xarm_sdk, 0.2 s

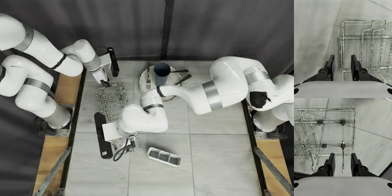R -140 183 146, -7 23 -97, -95 -30 0, 30. L 197 303 55, -8 -21 -98, -95 -30 14, 31. Camera -310 73 984, 41 0 -91, 1 -100 0
right.set_servo_cartesian([-139.9, 183.2, 146.4, -180.0, 13.8, -72.5])
right.set_gripper_position(288)
left.set_servo_cartesian([196.8, 303.3, 54.6, 172.0, -10.0, -71.2])
left.set_gripper_position(301)

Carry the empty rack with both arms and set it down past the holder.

right.set_servo_cartesian([-141.0, 183.8, 142.8, -179.9, 13.9, -72.6])
right.set_gripper_position(286)
left.set_servo_cartesian([196.7, 303.3, 54.6, 172.0, -9.8, -71.1])
left.set_gripper_position(291)
